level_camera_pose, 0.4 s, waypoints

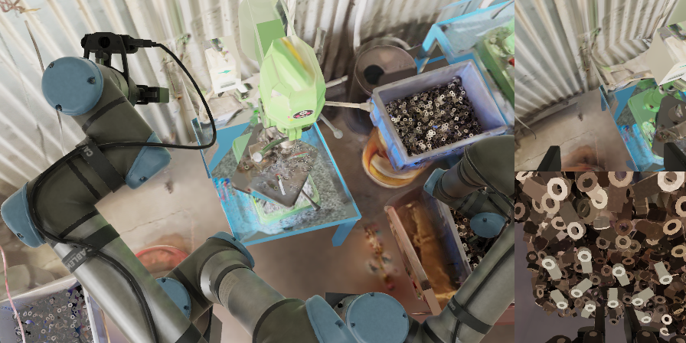R 693 1473 325, 13 91 -40, 95 0 32, 20. L -247 786 480, 1 87 50, 100 0 -3, 87. Camera 1226, -1 93 38, 100 1 0
R673868331513591460595500532020 L438697370501587550600500497087

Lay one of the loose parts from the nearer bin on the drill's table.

R674876328513591460595500531019
